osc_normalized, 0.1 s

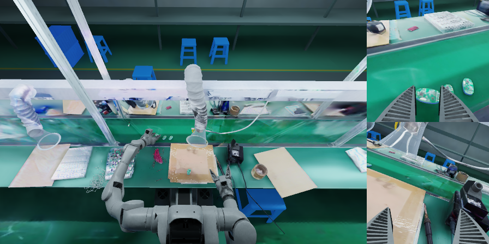R 359 -251 121, 92 2 -38, 13 -95 28, 119. L 710 242 39, 73 -30 -62, -38 -92 0, 44. Camera -111 11 1214, 64 0 -77, 0 -100 0

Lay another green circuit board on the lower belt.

[0.000, 0.000, 0.000, 0.000, 0.000, 0.000, -0.98, 0.005, 0.005, -0.039, 0.000, 0.000, 0.000, 1.00]
